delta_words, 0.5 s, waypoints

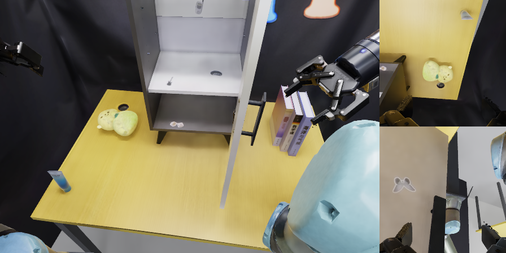R 232 347 382, -76 61 -23, 33 6 -94, 88. L -409 328 498, 2 88 47, -100 0 4, 88. Camera 896, 0 73 69, 100 1 0

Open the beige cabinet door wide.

R right 4 up 3 away 1 tipaway 0 L open 1
